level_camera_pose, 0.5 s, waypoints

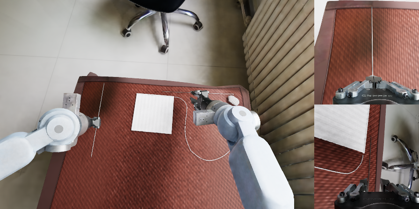R 139 739 374, -25 71 66, -3 -69 72, 25. L -239 753 269, 2 92 38, 100 -1 -5, 2. Camera 801, 0 91 41, 100 0 0
R535685343475571566497431572025 L440688317502592538600499495002

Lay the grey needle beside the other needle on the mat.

R508678327459567562474426562027 L451684314515593535592500460000
